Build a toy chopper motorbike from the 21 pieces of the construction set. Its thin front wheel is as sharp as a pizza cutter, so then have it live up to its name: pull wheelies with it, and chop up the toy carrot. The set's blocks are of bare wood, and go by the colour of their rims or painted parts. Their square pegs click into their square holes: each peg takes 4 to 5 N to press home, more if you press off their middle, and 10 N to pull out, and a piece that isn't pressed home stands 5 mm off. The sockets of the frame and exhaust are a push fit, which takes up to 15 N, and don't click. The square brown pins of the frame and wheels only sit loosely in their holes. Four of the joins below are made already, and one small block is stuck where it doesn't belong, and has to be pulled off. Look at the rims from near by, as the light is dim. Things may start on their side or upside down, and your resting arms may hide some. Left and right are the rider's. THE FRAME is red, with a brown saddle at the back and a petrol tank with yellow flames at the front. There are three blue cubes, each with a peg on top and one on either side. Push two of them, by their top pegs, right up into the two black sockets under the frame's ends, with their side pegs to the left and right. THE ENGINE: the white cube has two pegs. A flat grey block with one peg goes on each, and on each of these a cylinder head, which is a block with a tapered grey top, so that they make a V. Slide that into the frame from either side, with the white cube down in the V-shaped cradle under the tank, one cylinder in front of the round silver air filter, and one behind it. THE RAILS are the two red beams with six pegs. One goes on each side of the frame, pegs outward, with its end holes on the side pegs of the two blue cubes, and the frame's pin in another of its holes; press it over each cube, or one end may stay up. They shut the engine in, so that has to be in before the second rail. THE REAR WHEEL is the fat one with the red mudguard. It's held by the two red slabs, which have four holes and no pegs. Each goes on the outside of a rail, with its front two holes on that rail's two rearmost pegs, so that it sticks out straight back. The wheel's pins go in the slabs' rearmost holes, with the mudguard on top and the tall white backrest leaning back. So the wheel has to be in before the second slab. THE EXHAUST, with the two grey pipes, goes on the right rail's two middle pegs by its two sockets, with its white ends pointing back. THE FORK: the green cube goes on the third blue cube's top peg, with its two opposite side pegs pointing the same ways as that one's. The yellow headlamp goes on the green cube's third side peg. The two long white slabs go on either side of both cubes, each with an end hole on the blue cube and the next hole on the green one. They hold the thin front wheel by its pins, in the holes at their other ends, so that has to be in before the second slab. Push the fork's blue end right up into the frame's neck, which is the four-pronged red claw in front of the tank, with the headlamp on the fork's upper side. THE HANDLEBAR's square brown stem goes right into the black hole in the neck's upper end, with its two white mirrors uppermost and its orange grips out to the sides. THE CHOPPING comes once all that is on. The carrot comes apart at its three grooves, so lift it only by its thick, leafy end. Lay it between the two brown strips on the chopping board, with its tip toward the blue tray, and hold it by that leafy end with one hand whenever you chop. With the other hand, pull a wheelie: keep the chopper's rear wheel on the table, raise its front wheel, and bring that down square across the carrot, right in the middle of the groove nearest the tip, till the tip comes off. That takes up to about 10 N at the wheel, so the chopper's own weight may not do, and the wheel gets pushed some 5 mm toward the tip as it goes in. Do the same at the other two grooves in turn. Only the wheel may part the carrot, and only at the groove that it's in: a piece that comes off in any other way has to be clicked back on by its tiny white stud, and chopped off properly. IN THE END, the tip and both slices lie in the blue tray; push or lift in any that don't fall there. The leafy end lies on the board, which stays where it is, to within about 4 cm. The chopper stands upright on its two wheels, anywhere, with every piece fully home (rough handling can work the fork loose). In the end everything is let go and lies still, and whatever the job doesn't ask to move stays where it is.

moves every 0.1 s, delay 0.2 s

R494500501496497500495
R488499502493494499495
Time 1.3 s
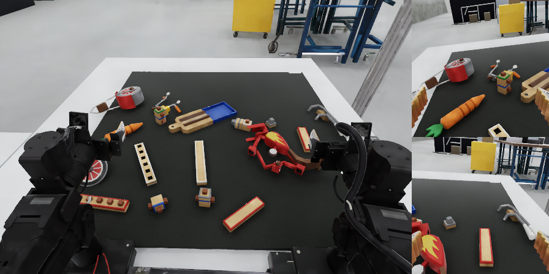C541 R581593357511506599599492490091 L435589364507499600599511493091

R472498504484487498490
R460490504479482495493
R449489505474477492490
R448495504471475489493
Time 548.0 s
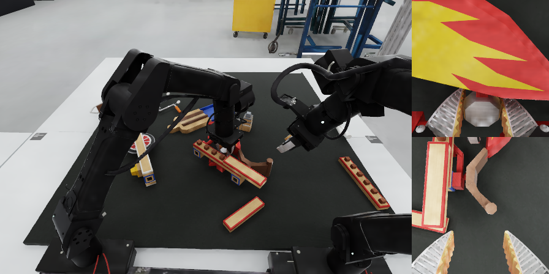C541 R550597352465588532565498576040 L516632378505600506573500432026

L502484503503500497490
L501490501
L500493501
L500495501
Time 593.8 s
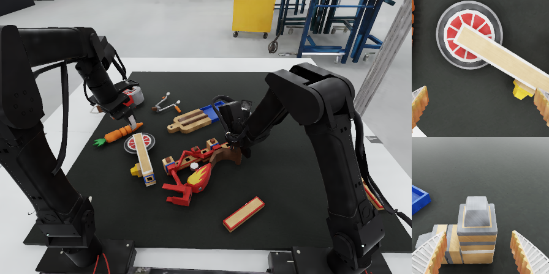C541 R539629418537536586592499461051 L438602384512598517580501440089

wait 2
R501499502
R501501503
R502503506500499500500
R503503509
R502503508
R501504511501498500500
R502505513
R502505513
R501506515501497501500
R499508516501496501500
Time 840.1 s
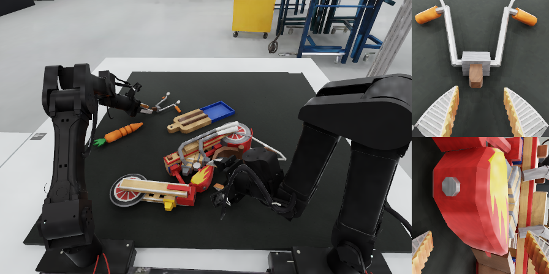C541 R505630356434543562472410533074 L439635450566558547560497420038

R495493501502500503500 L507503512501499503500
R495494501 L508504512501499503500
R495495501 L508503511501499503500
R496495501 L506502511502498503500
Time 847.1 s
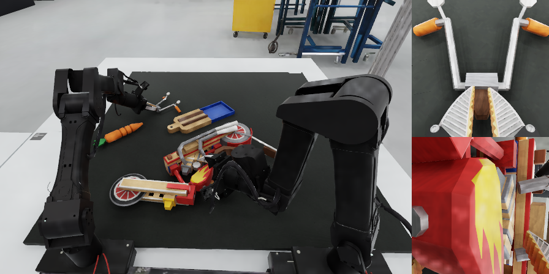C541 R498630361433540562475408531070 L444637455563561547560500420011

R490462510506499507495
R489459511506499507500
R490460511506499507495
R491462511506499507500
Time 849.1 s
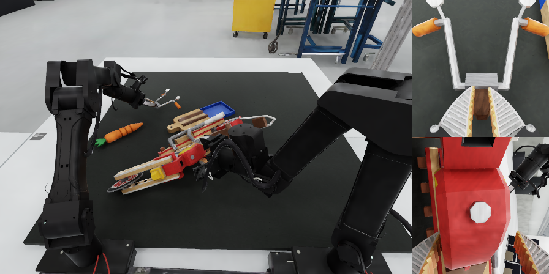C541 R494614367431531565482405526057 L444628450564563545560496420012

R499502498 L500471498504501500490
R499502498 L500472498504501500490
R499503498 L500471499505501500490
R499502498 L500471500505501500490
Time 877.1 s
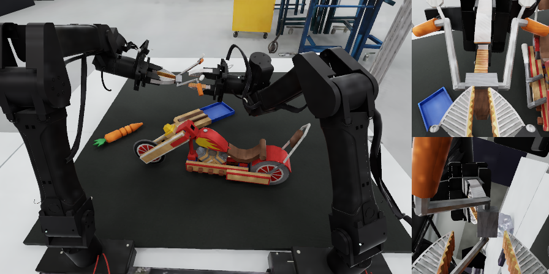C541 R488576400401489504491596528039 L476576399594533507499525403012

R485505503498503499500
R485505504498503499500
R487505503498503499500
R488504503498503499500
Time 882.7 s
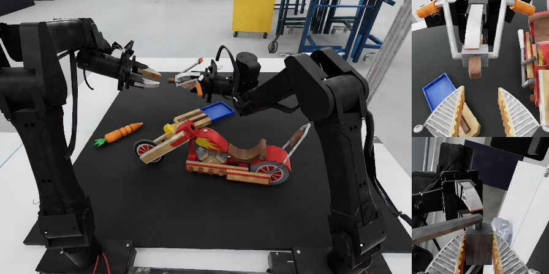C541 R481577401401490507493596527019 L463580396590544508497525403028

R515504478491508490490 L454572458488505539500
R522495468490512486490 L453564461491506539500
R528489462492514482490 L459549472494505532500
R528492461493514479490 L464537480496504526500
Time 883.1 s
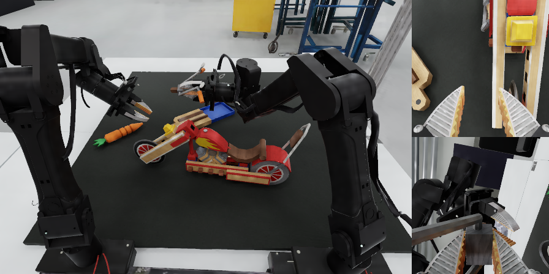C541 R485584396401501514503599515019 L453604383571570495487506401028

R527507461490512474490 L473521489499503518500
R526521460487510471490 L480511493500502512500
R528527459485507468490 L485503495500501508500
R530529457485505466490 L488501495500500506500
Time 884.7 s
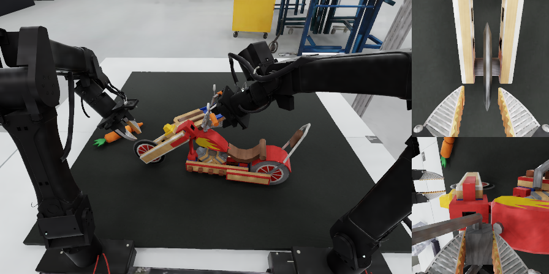C541 R501593369428566522565575488019 L444613380554584493483502401028

R495487499502498503490 L499501495
R495487499502498503490 L500500495
R495487499502498503490 L500500495
R495487499502498503490 L500500495
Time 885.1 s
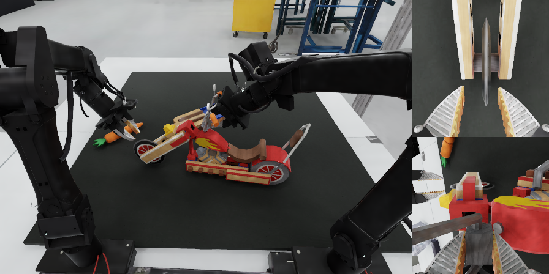C541 R501593369428566522565575488019 L444613380553584493483502401028

R496488499502498503490 L500500495
R496490498 L500500495
R497493498 L500500495
R498493497 L500500496
R498493498 L500500497
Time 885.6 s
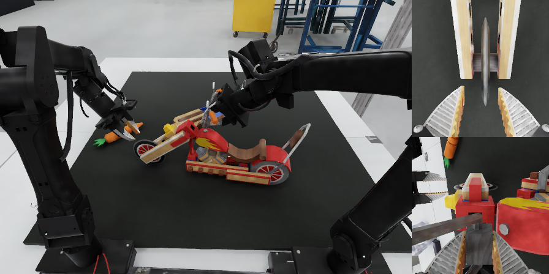C541 R501592370427565522564576489019 L444613379553584492483501401028

R498493498
R498493497
R498494497
R498494497
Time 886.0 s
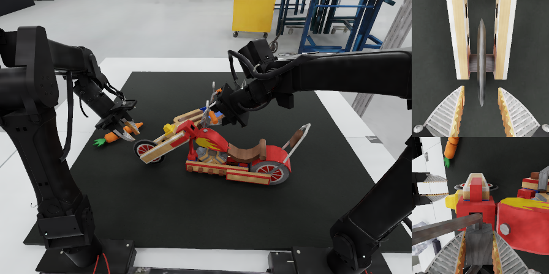C541 R501591370427565523564576490019 L444613379553584491483500401028

R498494497
R498494497
R498494497
R498494497
R498494497
R498494498
R499495498
R499495499
R500496499
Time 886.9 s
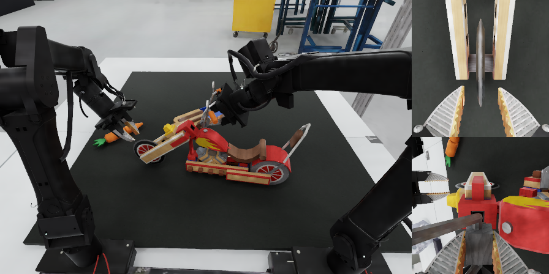C541 R500591370426564522564577490019 L444612378553584491483500401028

R500497499
R500497499
R500497499
R499498499 L503506500500500501494
R498499499 L507512500499500501494
R496501500 L510518499
R496502501 L511521502
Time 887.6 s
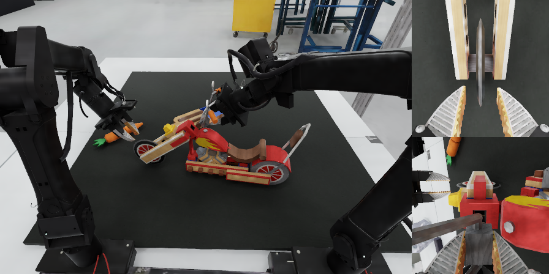C541 R500591369426564521563577490019 L444613378553584490483499401023

R496502502 L512519504
R496503503500502500490 L511517506
R496504504 L510516506
R496505505 L509516506
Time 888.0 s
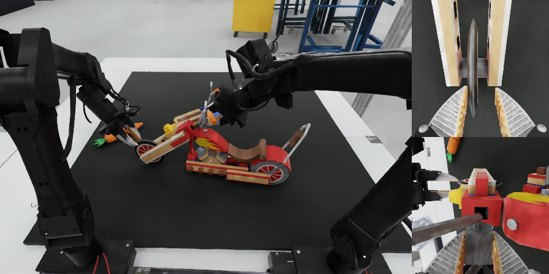C541 R499591368426564520564577491019 L446617377553584489483498401023

R497506507500503500490 L509514505
R497507508500503500490 L509514505
R497508508500504500490 L509514505
R497509508500504500490 L509514505
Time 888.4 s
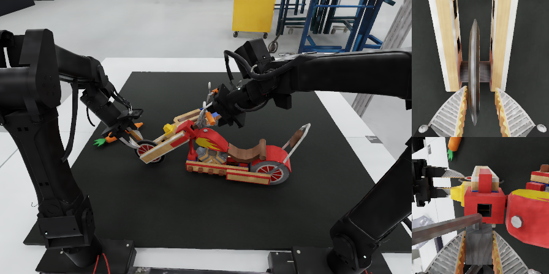C541 R498590368425563520563577492019 L447620377553584490483498401023

R498510508499504499490 L508512505
R500511508499504499490 L507511504
R501512507499504498490 L506510504
R500512507499504498490 L506509503
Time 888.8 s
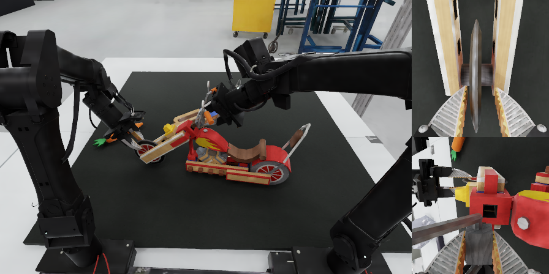C541 R497590368425562520562578493019 L448621377552585490483499401023

R500512507499504498490 L506509503
R501512507499504498490 L506509503
R501512508499504498490 L506509503
R501512508499504498490 L506509503
R501512508499504498490 L506508503
R501512508499504498490 L506509503
R501512508499504498490 L505507502
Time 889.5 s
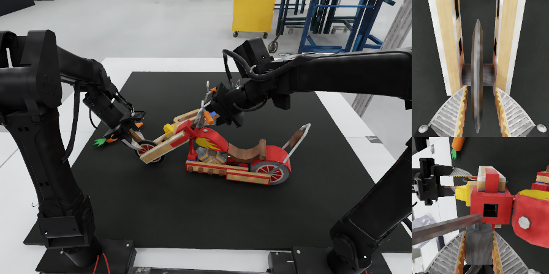C541 R497590368424562520562578493019 L448621377552585491484499401023

R502511507499504498490 L504506502
R502510505498503498490 L504505502
R502507502 L504505502
R502506501 L504505501
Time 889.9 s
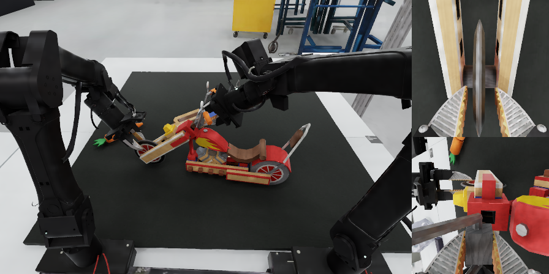C541 R497591369426563522563577492019 L448622377552585491484499401023

R502505501 L504505501
R502505501 L504505501
R502505501 L504505502
R502505501 L504505502
R502503500 L503505502
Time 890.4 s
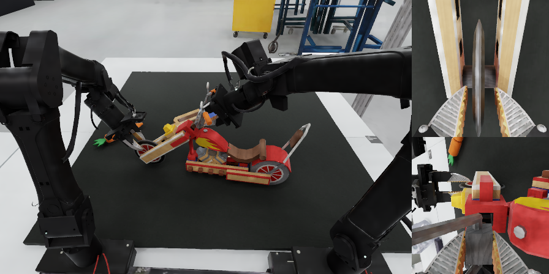C541 R497592370426564522563577491019 L449622377552585491484499401023

R501503500 L503504501
R501502499 L503504501
R501502500 L503503501
R501502500 L503503501
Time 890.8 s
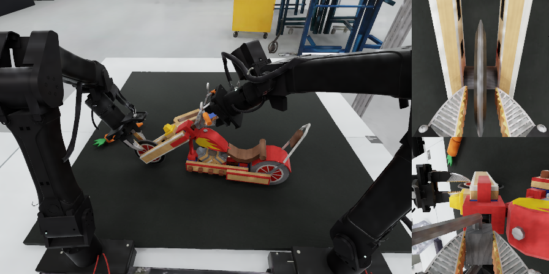C541 R497592370426564522563577490019 L449622378552585491484499401023

R501502500 L502503501
R501502500 L502503501
R501502500 L503503501
R501502499 L503503501
R501502499 L502503501
R501502499 L502503501
L502503501
R501502499 L502503501
R501502499 L503503501
L502503501
L502502501
L502501500
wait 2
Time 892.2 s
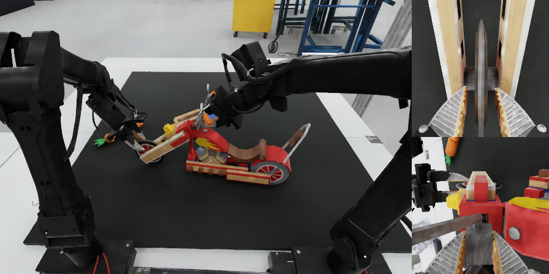C541 R497593370427564522564576490019 L449623378552585490484499401023

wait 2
R499500501 L501500501500500500478
R499501501 L501500501500499500478
R498502502 L501500501500499500493
R498503502 L500500500500500500493
R498504502 L500500500500500500493
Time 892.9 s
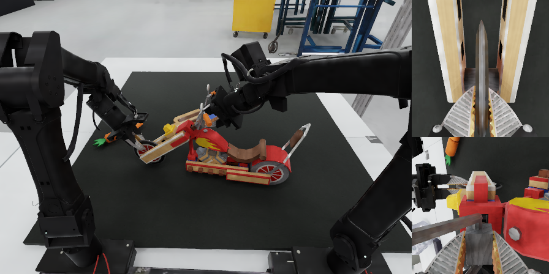C541 R497593370426564522564576490019 L449623378552585490484499401009

R498503502
R499503502
R499503502
R499503501
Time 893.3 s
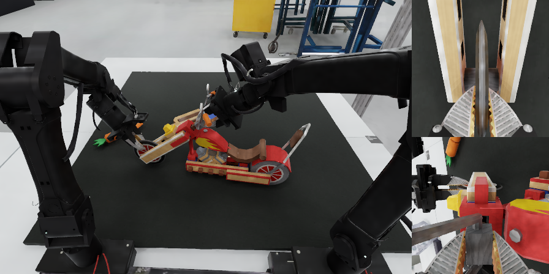C541 R497593370426564522563577490019 L449623378552585490484499401009

R499502500
R500502500
R500502501
R500502501
R500502500
R499502500
R499502500
R500502500
R500502501
R500502501
R499502500
R499502500
R499502500
R500502500
R500502500
R500502500
R500502501
R500502501
R500502500
R499502500
R499502500
R500502500
R500502501
R500502501
R499502500
R499502500
R499502500
R500502500
R498504501
R496505501
R495506501
R494506500
R493505499
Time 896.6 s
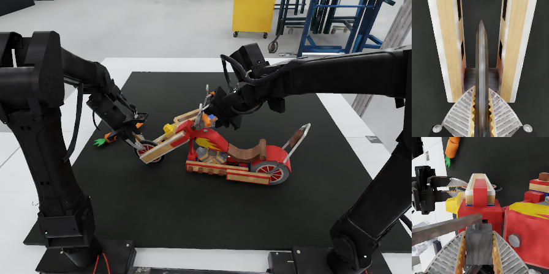C541 R496594371427564522564577490019 L449623378552585490484499401009

R493505499
R493506499
R493506499
R493508498
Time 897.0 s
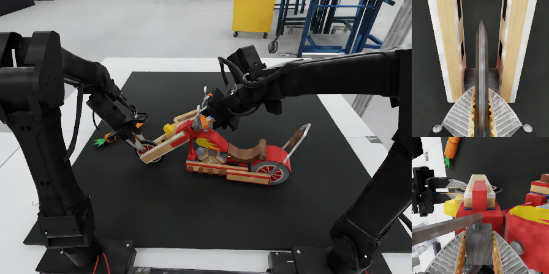C541 R495595371427564523564577490019 L449623378552585490484499401009

R493510496499499499490
R493511496
R494513494497498498490
R495514493496498498490
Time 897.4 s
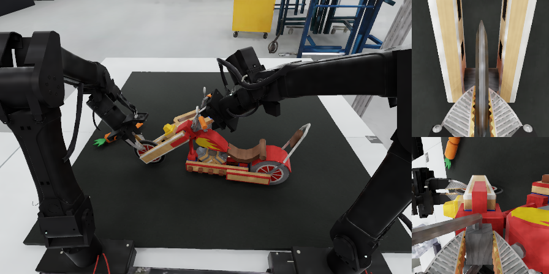C541 R494596371426564523563577490019 L449623378552585490484499401009

R496515492496498498490
R496517490495497497490
R497519489494497497490
R497520488494497496490
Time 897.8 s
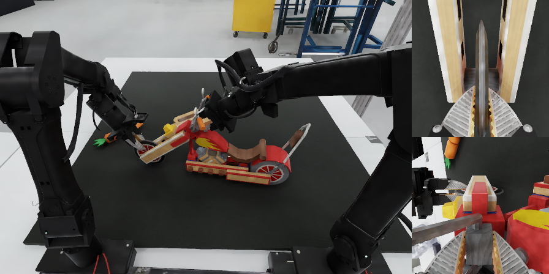C541 R493597372426563523563577490020 L449623378552585490484499401009

R497523487493497496490
R496525485492496496490
R496527484492496495490
R496529483491496495490
R496532482491496495490
R495534481490495494490
R500500500500500500490
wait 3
R498503498
R497505497499499500490
R496507496498498499490
R495509494498498499490
R494510493497497499490
R493512492497497499490
R492514491496497499490
R491516490496496499490
R490517489495496499490
R489519488495495499490
R488521486495495498490
R487522485494494498490
R486524484494494498490
R485526483493494498490
R484528482493493498490
R484530480492493498490
R483531479492492497490
R483533478492492497490
R482535476491492497490
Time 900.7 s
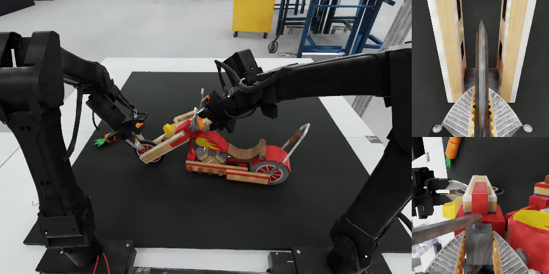C541 R493597372426563523562577490019 L449623378552585491484499401009

R482535475491491497490 L502500500
R481536474490491496490 L502500500
R481536472490490496490 L503500500
R480538471490490496490 L503500500
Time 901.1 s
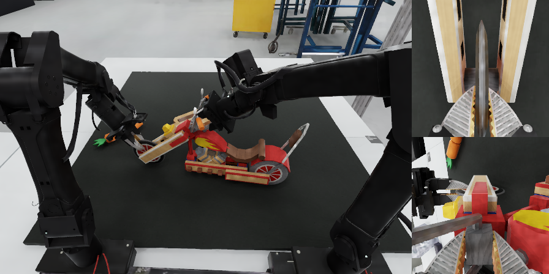C541 R492597372425562523562578490019 L449623378552585491484499401009

R480540470490490496490 L503500500
R480539470489490496490 L504500500
R482539470489490496490 L505500499
R483539470489490495490 L505500499
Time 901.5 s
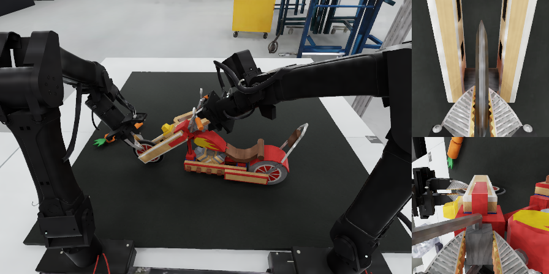C541 R492597372425562523561578490019 L448623378551585491484500401009

R483539469489490495490 L505500499
R483539469489490495490 L505500499
R483539469489490495490 L505500499
R483539469489490495490 L505500499
R483539469489490495490 L505500499
R483539469489490495490 L505500499
R483539469489490495490 L505500499
R483539469489490495490 L505500499
R483539469489490495490 L506500499
R488530477492492496490 L506500499
R492520485495495498490 L506500499
R495510492497497499490 L506500499
R499504500499500499490 L506500499
R499505499 L505500499
R498505499 L506500499
R498505499 L506500499
R498505499 L506500499
R498505499 L505500499
R498505499 L505500499
R498505499 L506500499
R498505499 L506500499
R499503499 L504500499
R500501499500500500490 L503500500
R501500500 L502500500500500500493
R501499500 L500500500
R501499500500500500514
R501499499500500500507
R501499499500500500506
hold
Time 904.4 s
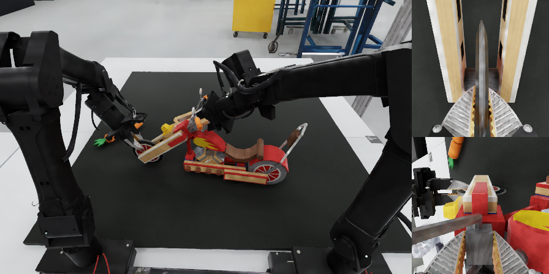C541 R491597372425562523561578490029 L448623378551585491484500401009

hold
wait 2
R502497499 L500500500500500500519
R503496499 L500500500500500500519
R508491497 L499498500500500500515
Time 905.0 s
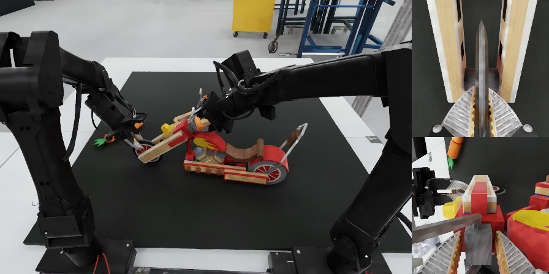C541 R491597372425562523561578490027 L448623378551585491484500401011

R513487496 L497496500
R520480495501498499500 L493489501
R525475493503496499500 L490483502
R525473490509489497500 L488471502
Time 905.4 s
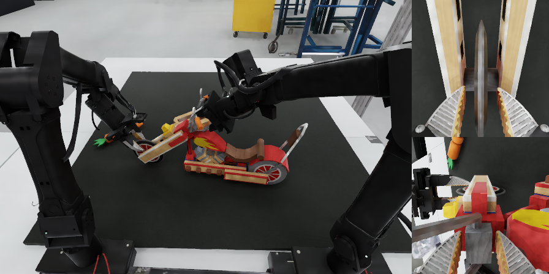C541 R494596372426562524562578489027 L448623378551585491483500401026

R523471489514483496500 L486462502500500498500
R518473489521475493500 L493452498499501494500
R514473490527469492500 L503446493498501490500
R510477490532464491500 L520441489497502484500
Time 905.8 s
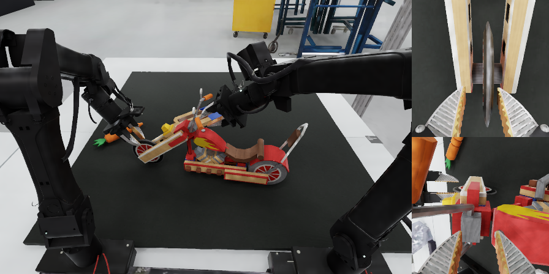C541 R501592371427564524565576499027 L446617380551585492484501401026

R509482489534462490500 L531438486496502480500
R507488490535461490511 L540443485496501476500
R505492491536460490511 L546447484496501473500
R505498492536460490522 L542458486497501476500
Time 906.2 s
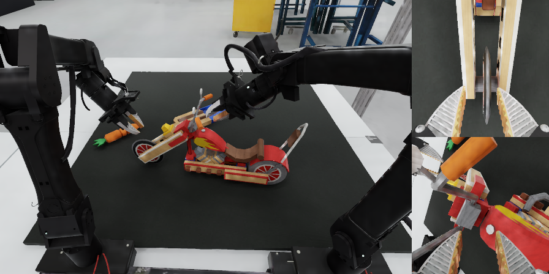C541 R505589371428566519567560544031 L451604379562578489483499401026

R506503493536460489516 L533464490498500479500
R507510494534462489520 L520471493500499485500
R509516494532463489512 L512476494500499490500
R511522494526468491506 L507480494501499493500
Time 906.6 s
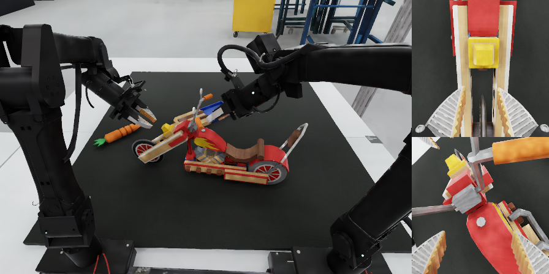C541 R506590369429568517549530582058 L461598377574565485482498402026

R512528492521473491500 L505482494501499494500
R510525493515479493500 L505483494501500495500
R506518495511484496500 L504483494501500495500
R503509499508489499500 L504484493501500496500
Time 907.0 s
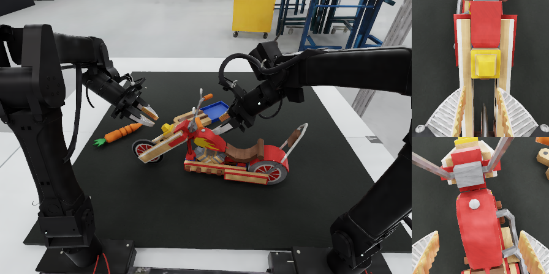C541 R510597368431571515527505596064 L462597377576563485482499402026

R502505500504493500500 L504484493501500496500
R501503500502496500500 L504484493501500496500
R500502499 L504484493501500496500
R500502499 L504484493501500496500
